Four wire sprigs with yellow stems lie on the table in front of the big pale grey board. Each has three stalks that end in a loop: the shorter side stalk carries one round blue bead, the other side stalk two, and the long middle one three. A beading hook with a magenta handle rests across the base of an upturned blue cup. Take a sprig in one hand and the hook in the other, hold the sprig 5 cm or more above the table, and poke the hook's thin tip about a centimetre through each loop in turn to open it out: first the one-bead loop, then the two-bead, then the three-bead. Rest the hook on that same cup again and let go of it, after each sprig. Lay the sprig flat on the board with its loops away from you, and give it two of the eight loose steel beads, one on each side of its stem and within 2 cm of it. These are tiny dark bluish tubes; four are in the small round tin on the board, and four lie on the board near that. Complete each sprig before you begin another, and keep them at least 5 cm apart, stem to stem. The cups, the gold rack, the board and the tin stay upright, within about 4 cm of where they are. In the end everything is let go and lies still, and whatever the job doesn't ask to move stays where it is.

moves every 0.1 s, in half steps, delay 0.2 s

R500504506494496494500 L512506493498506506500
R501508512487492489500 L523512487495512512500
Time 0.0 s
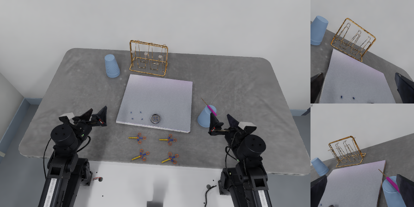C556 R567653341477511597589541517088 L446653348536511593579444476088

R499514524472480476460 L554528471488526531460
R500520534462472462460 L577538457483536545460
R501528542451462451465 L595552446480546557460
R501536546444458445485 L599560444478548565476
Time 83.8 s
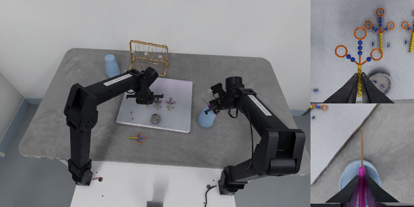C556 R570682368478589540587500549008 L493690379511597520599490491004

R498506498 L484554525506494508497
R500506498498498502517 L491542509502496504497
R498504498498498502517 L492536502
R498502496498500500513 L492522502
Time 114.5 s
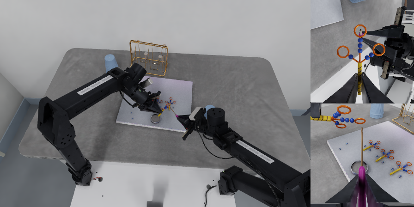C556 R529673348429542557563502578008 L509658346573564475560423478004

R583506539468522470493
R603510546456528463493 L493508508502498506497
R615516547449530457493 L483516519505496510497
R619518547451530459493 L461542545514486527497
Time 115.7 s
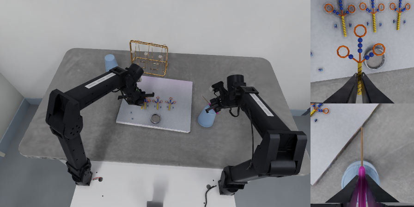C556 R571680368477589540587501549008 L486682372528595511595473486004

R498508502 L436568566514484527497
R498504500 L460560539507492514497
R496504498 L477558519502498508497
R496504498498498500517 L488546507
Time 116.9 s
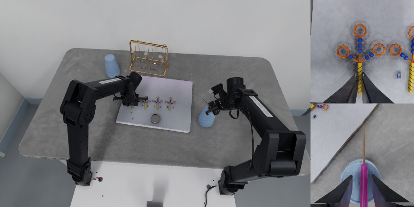C556 R571680366477589540587500550023 L473704387504597524600497496006

R515422457 L494504500
R510446465
R506464476
R501484486
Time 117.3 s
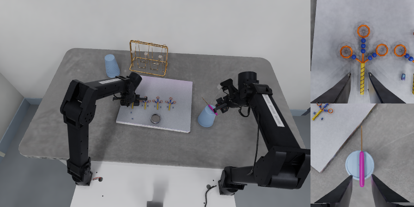C556 R575666361477588541588500548023 L472705387502597524600499497020

R500492494
R498496498
R498496500
R498496498
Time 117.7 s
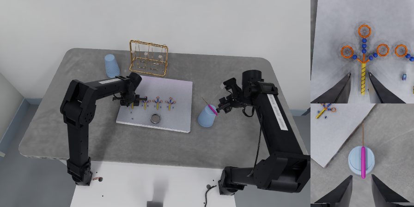C556 R575663358477589540587501549023 L472705387502597524600499497020

R498496498
hold
hold
hold
hold
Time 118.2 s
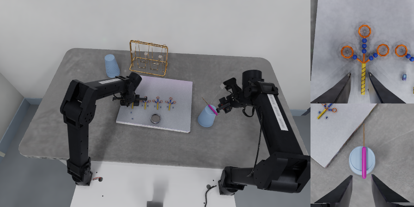C556 R575663358477589540587501549023 L472705387502597524600499497020

L500494500
L500486500
L501476490496504500500
L503466484494506500500
L505472456484516503500
L508484429474524504500
L508492437476522503491
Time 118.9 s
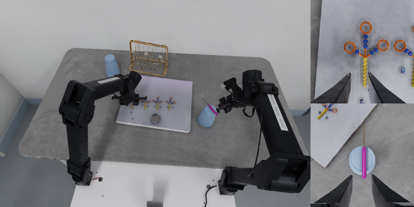C556 R575662358477588540587501549023 L471702385501598521600500495020

L505494458484516501491
L503494480492508500495
L505494490
L506494496
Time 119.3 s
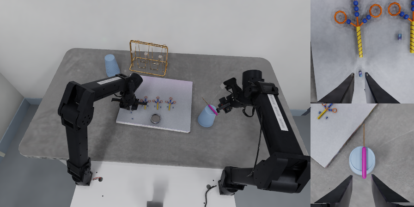C556 R575662358477588540587501549023 L472701376500600509599502484012

L506494498
L504494498
L504494498
L504496498
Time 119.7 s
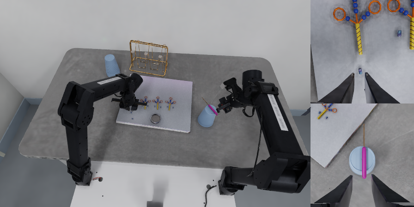C556 R575662358477588540587501549023 L472700375500600508599502484012

L504496500
L502496500
hold
hold
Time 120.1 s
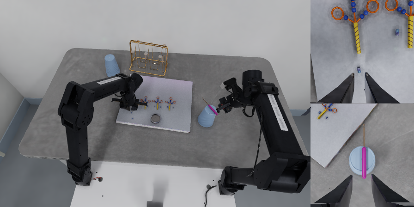C556 R575662358477588540587501549023 L472700375500600508599501483012

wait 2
L500506500502492500500
L498512498502484500500
L496526498502478500500
L494538498500476500500
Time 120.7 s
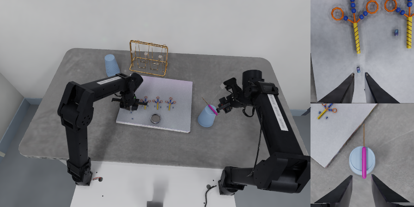C556 R575662358477588540587501549023 L472700375501600508599501485012

L494536500500484500500
L496528502500492502500
L496516502
L494510502
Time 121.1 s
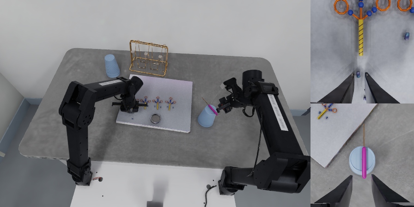C556 R575662358477588540587501549023 L472705375500600508600500495012

L496510502
L496510502
L496510502502496502488
L496510502502496502488
L498510500
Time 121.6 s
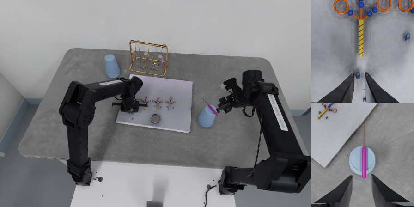C556 R575662358477588540587501549023 L472705375500600509600500495008

L498510498
L498510498
L498500498
L498492500
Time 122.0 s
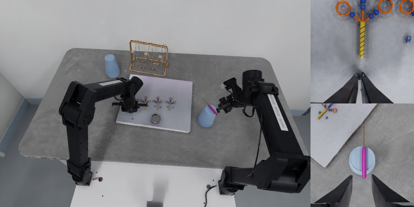C556 R575662358477588540587501549023 L472705375500600510600500496003

L490478507
L485464515498502500498
L482470537
L483482549498506500498
L491500545498506500498
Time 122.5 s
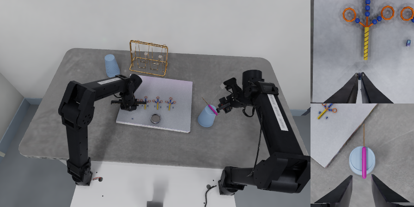C556 R575662358477588540587501549023 L470702378500600509600500497003

L496508536498506500498
L501516520
L500522508
L500516504
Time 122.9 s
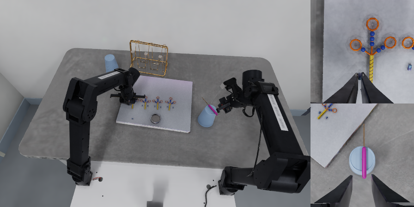C556 R575662358477588540587501549023 L469702386500600509600501494003

L500512500
L500504500
hold
hold
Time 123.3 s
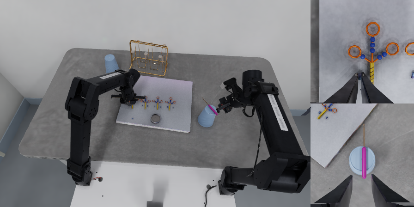C556 R575662358477588540587501549023 L469705387500600509600501494003

hold
L498502498498500500514
L498500498498500500509
L498500498500500500506
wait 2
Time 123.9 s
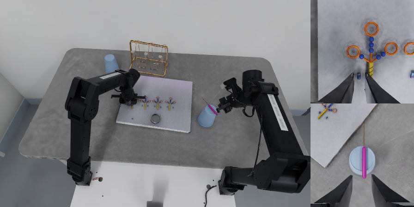C556 R575662358477588540587501549023 L469705387501600509600500494012

hold
L498494500
L498488500
L499476490
L505464486
L517468455502504500500
L527482422
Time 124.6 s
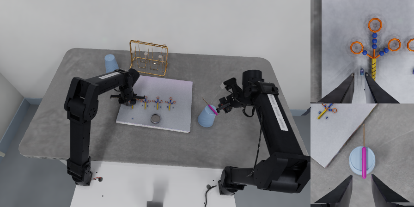C556 R575662358477588540587501549023 L469703385500600508600500494012

L532492410500506500509
L531494418502504498509
L521494449504500498505
L514494475
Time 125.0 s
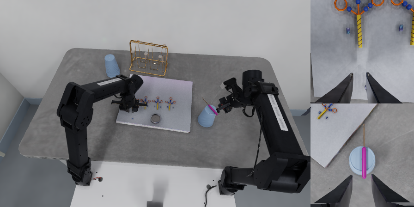C556 R575662358477588540587501549023 L472701371499600507599501489018

L508494496
L504494502
L504494502
L504496502
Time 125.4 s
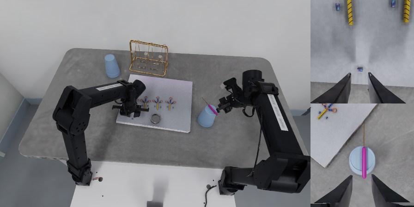C556 R575662358477588540587501549023 L474700366500600508599501489020

L504496502
L504494502
L504496502
hold
hold
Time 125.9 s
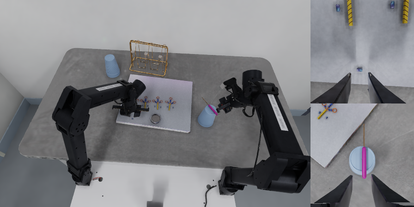C556 R575662358477588540587501549023 L474700366500600509599501489020

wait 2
L500498500500510500500
L500500500500520500500
L498502498500534500500
L496506498500542500500
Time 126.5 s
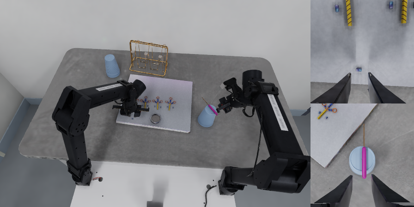C556 R575662358477588540587501549023 L474700366500600509599501487020

L498520498498532500500
L500532498498520498500
L500534498498510498500
L500530500
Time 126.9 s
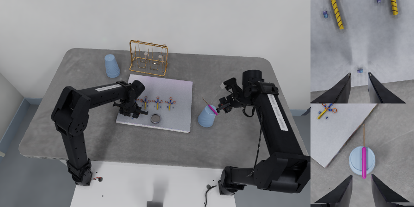C556 R575662358477588540587501549023 L474702366501600509595502468020

L502518500
L502510500
L502508500
L502508500
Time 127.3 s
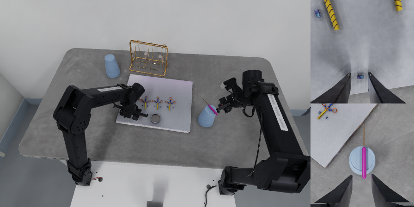C556 R575662358477588540587501549023 L474705366501600509594502466020

L502508500498500498480
L502508500498500498480
L498508498498500500492
L498508498498500500494
L498508498498500500494
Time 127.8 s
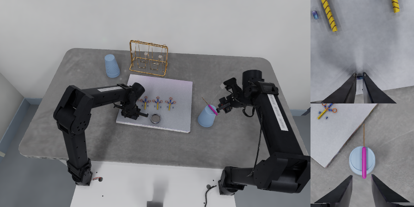C556 R575662358477588540587501549023 L474705366503600509594501466007

L498508498498500500494
L498498498
L498490498
L499478512498494500494
L502464526498488500494
L508468564500474500494
L507482588498462500494
L503500582498462502494
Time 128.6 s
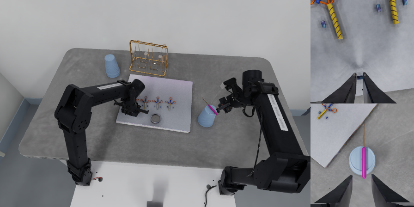C556 R575662358477588540587501549023 L475702371503600509595500470007

L500508564498466502494
L500514532498480502494
L497520512498490500494
L498512504
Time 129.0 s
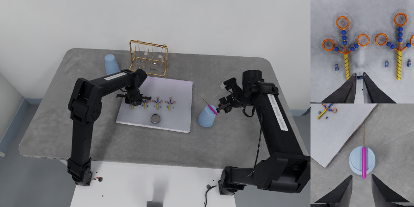C556 R575662358477588540587501549023 L477703385500600509599501490007

L500508502
hold
hold
hold
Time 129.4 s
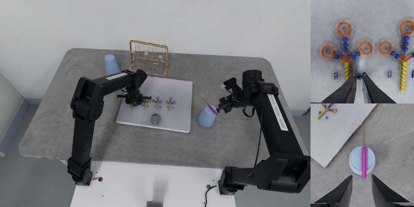C556 R575662358477588540587501549023 L477705386500600509600500492007

hold
L498500498498498500514
L498500498498498500505
hold
hold
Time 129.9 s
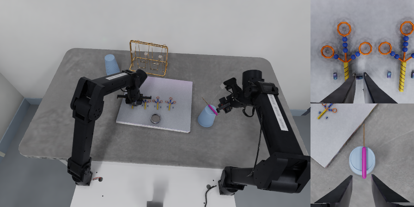C556 R575662358477588540587501549023 L477705386501600509600500493012

hold
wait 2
L500484500
L500470500
L498428500
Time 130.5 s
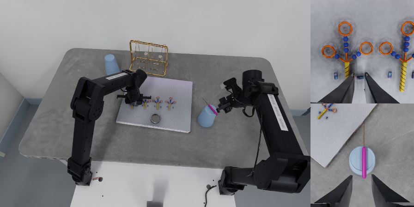C556 R575662358477588540587501549023 L476705386500600509600500493012

L496392500
L473378484508500500500
L448384463508500500500
L412420439512500501529
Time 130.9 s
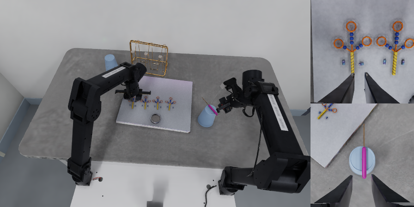C556 R575662358477588540587501549023 L476692386500600509600500494012

L389454427514502501528
L387480427518502501516
L394488436520502499500
L419492453518504499500
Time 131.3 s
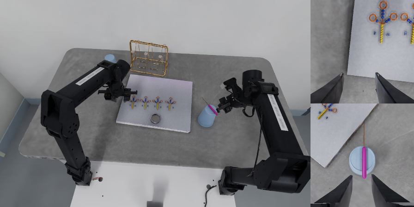C556 R575662358477588540587501549023 L458679373500599514600501496039

L442492470516504499500
L475494488512504497500
L492494499508504498500
L502494506506504498500
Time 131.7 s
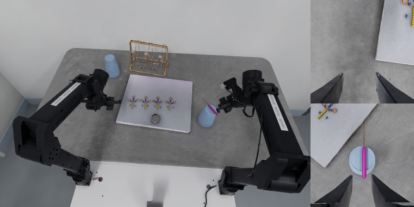C556 R575662358477588540587501549023 L443678363499598522600501497039

L504492506
L504492506
L504492506
L502494504
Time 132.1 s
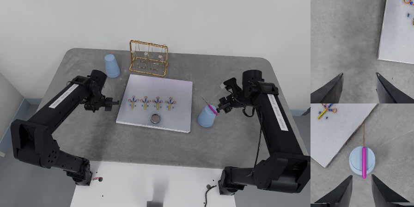C556 R575662358477588540587501549023 L442678362500597523600501496039

L502496504
hold
hold
hold
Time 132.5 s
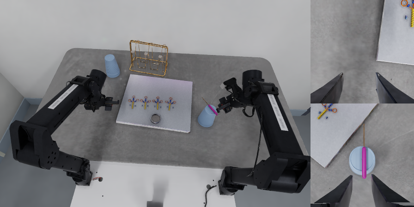C556 R575662358477588540587501549023 L443677363501597525600501495039

hold
hold
hold
hold
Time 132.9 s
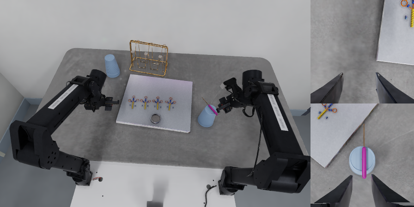C556 R575662358477588540587501549023 L443677363501597525600501495039

hold
hold
hold
hold
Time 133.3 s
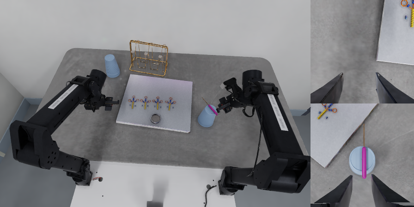C556 R575662358477588540587501549023 L443677363501597525600501495039

hold
hold
hold
hold
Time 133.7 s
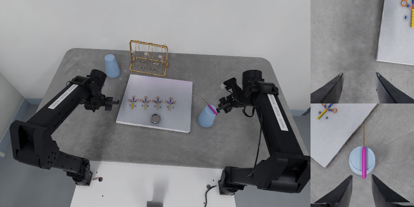C556 R575662358477588540587501549023 L443677363501597525600500495039

done
